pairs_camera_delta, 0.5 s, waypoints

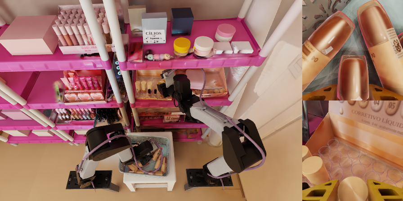R 58 -92 822, -47 -46 76, 86 -44 26, 27. L -15 317 941, 42 23 88, 58 67 -46, 27. Camera 742, -2 -55 -84

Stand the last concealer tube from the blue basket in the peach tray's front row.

R: position x=+0 y=+0 z=+0 grip=+10 | L: position x=-3 y=+2 z=+1 rotation rx=-0.2 ry=-0.1 rz=+0.7 grip=-13
